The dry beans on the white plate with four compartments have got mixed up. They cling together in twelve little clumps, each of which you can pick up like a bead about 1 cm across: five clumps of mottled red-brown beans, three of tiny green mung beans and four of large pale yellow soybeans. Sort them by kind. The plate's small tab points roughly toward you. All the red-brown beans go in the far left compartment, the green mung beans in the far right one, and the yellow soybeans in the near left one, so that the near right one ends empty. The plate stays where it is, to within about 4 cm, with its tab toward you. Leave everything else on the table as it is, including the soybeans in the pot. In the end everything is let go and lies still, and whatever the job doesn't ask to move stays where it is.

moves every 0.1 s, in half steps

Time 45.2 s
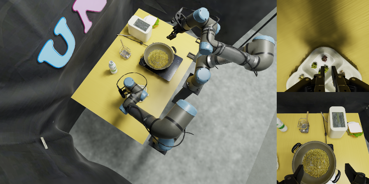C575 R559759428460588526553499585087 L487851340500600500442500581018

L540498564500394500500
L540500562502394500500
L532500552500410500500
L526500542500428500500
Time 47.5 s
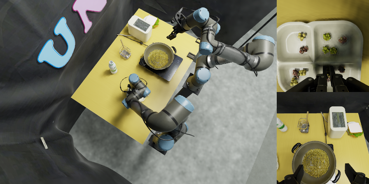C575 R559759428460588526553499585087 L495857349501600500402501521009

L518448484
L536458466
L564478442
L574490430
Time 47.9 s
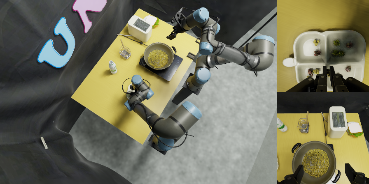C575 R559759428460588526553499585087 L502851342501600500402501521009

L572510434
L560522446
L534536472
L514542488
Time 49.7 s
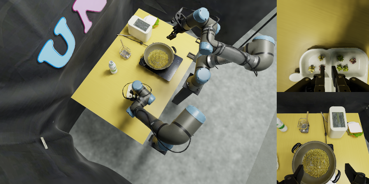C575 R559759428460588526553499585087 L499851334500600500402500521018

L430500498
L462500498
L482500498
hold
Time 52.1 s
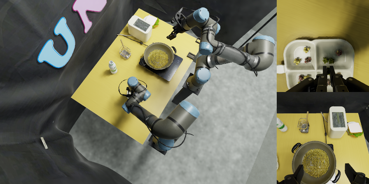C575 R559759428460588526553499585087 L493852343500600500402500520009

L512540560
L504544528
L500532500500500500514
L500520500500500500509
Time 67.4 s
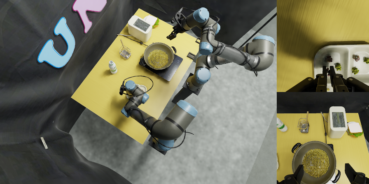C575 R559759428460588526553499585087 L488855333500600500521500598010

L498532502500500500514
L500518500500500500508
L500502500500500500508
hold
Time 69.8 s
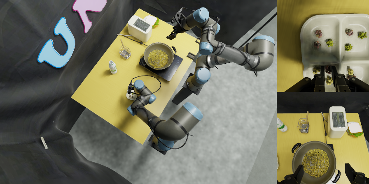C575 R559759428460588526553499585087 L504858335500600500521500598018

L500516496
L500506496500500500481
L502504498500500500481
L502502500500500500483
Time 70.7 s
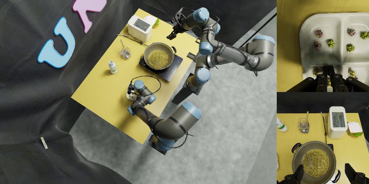C575 R559759428460588526553499585087 L504859335500600500521500598009

hold
hold
L502480500
L502458500
L478448494
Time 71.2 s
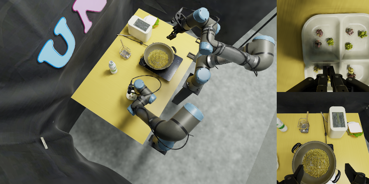C575 R559759428460588526553499585087 L504856335501600499521501598009

L456458488
L438490482
L440514484
L460536490
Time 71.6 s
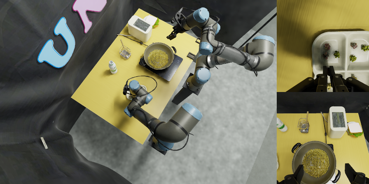C575 R559759428460588526553499585087 L494854332500600499521500598009

L482544496
L500532500500500500514
L500520498500500500509
L500504498500500500509
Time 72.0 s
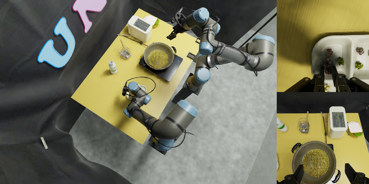C575 R559759428460588526553499585087 L493858332500600499521500598019

hold
hold
hold
L500478500
L500458500
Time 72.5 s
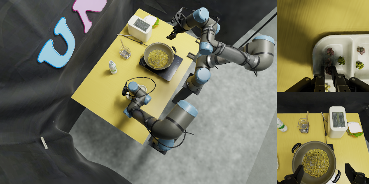C575 R559759428460588526553499585087 L494857331501600499521501598018

L516450518
L536460536
L562478560
L572488570
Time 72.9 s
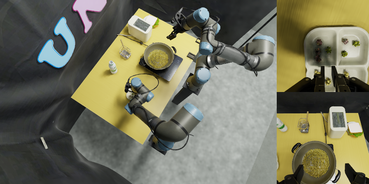C575 R559759428460588526553499585087 L499851337500600499521501598018

L570498566
L560500556
L534500530
L514500514
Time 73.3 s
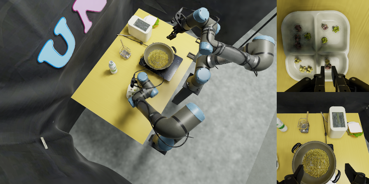C575 R559759428460588526553499585087 L510851347500600499521500598018

hold
hold
L490520502
L480540504
L482546504
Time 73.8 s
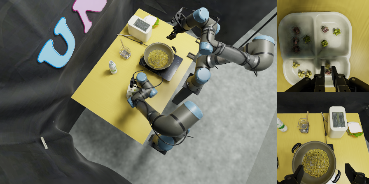C575 R559759428460588526553499585087 L508854347500600499521500598018

L492536504
L500520502
L502512504
L502504502500500500482
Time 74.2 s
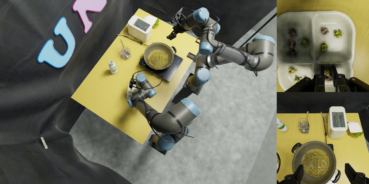C575 R559759428460588526553499585087 L508859348500600499521501598017

L502504502500500500482
L500500502502500500483
L500500502502500500491
L500500500500500500491
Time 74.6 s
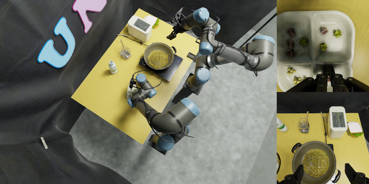C575 R559759428460588526553499585087 L508859348500600500521500598009

L500500500500500500491
hold
hold
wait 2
L500478500
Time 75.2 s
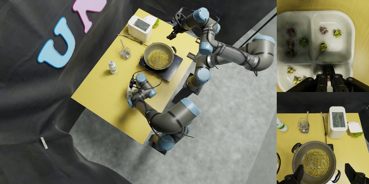C575 R559759428460588526553499585087 L508859348500600500521500598009

L500456500
L494448474
L486458448
L482490426
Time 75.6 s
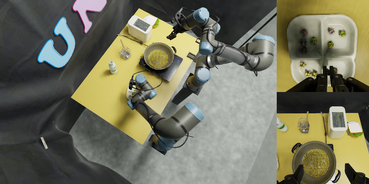C575 R559759428460588526553499585087 L506852342501600500521500598009

L482514428
L490538454
L494542482
L500532500500500502514
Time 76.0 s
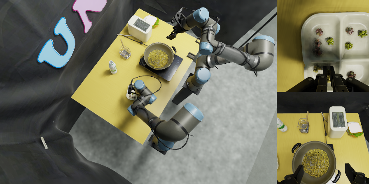C575 R559759428460588526553499585087 L505857335500600500521500598009

L500518500500500500509
L500504500500500500509
hold
hold
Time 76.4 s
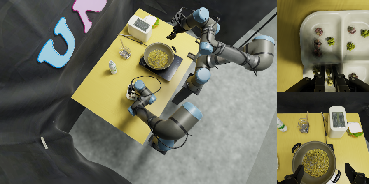C575 R559759428460588526553499585087 L505859335500600500520500598018

hold
L500478500
L500458500
L492450504500482502500
L484460508500462502500
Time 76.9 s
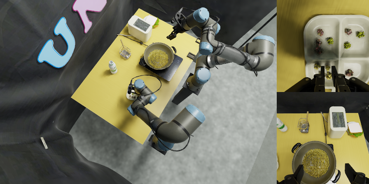C575 R559759428460588526553499585087 L504853335500600500515500599018

L472478512500430500500
L466490514500414500500
L460498518500398500500
L460500518500392500500
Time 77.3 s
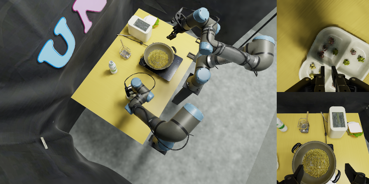C575 R559759428460588526553499585087 L499851337500600500470500595018

L458500518500392500500
L462500516500398500500
L468500514500420500500
L474500512502436500500
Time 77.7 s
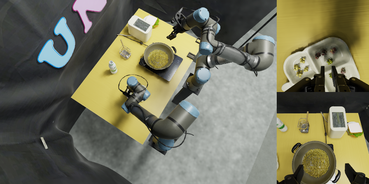C575 R559759428460588526553499585087 L492851340500600500419500558018

L486500506500466500500
L494500504500484500500
hold
hold
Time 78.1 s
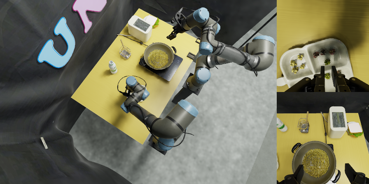C575 R559759428460588526553499585087 L490851341500600500411500545018

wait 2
L494520490
L488540478
L490546478
L496536490
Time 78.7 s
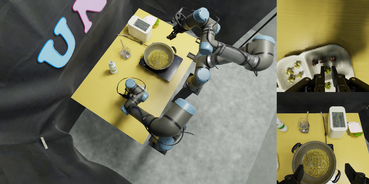C575 R559759428460588526553499585087 L489857338500600500411500545018

L502520498
L502514498
L502506498500500500482
L502504500500500500482
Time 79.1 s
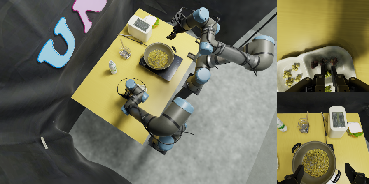C575 R559759428460588526553499585087 L489859338500600500411500545012

L502502498500500500483
L502502498500500500491
L502500498500500500491
L502500498500500500491
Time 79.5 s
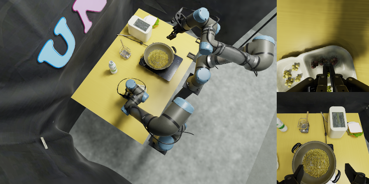C575 R559759428460588526553499585087 L489859338500600500411500545009

hold
L502478498
L502458498
L512450530500484500491
L522460562500470500491
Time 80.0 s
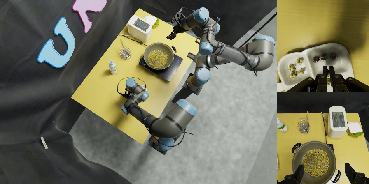C575 R559759428460588526553499585087 L489854339500600500410500544009

L532490586500458500491
L532516584500458500491
L522540552500474500491
L508544522500490500491
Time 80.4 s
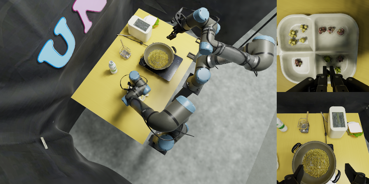C575 R559759428460588526553499585087 L495856354500600500402500520009

L500532498500500500514
L500518498500500500509
L500506500500500500509
hold
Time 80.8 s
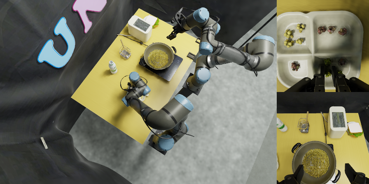C575 R559759428460588526553499585087 L495859354500600500402500520018

hold
hold
hold
L500478500
L500456500
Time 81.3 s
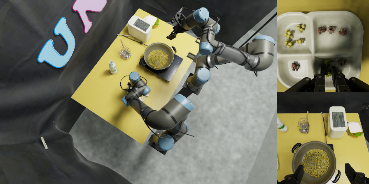C575 R559759428460588526553499585087 L495857353500600500402500521018

L534450492
L568458484
L598480476
L596490476
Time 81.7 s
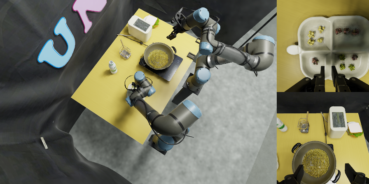C575 R559759428460588526553499585087 L507851351500600500402500521018

L562500484
L526496494
hold
hold
L498518492
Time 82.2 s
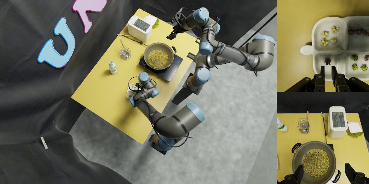C575 R559759428460588526553499585087 L512851349500600500402500521018

L496538484
L498546486
L500538492
L500522498
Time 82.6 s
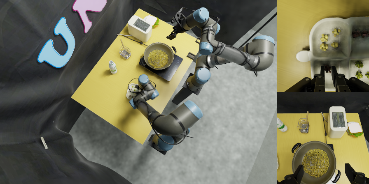C575 R559759428460588526553499585087 L512857348500600500402500521018

L500514498
L500506498500500500482
L500504498500500500482
L502504498500500500483
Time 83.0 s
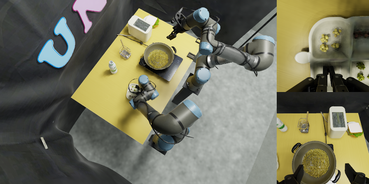C575 R559759428460588526553499585087 L512859348500600500402500521009

L500502498500500500491
L500502498500500500491
L502502498498500498491
L502480498
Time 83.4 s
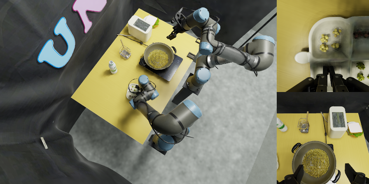C575 R559759428460588526553499585087 L512859348500600501402500521009

L502458498
L478450490
L454458482
L424478466
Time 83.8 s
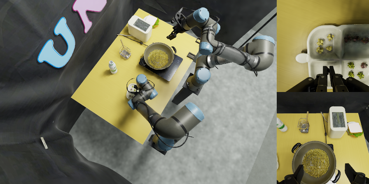C575 R559759428460588526553499585087 L507852345501600499402501521009

L412488460
L416510460
L430522466
L462538482
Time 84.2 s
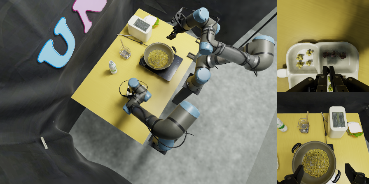C575 R559759428460588526553499585087 L493853339501600500402501521009

L484546492
L502536500500500500514
L500520500500500500509
L500504500500500500509
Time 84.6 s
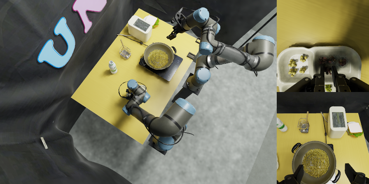C575 R559759428460588526553499585087 L492859338501600500402501521018

hold
hold
hold
L500478500
L500458500
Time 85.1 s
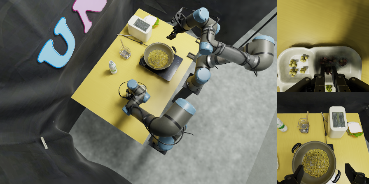C575 R559759428460588526553499585087 L492857338501600499402501521018

L488450530
L478460558
L470478582
L474492578
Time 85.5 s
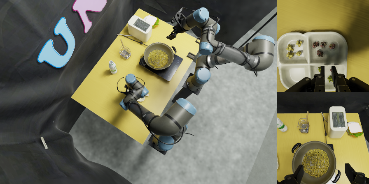C575 R559759428460588526553499585087 L488851348501600500402501521018

L482500550
L494500522
hold
hold
L498520492
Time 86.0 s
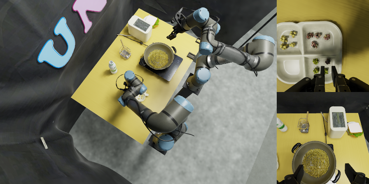C575 R559759428460588526553499585087 L487851352501600500402501521018

L496540486
L496546486
L500536494
L502520498
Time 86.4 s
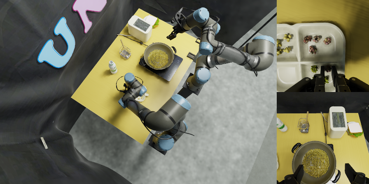C575 R559759428460588526553499585087 L487858350501600500402501521018

L504514500
L502506500500500500482
L502504500500500500482
L500500500500500500483
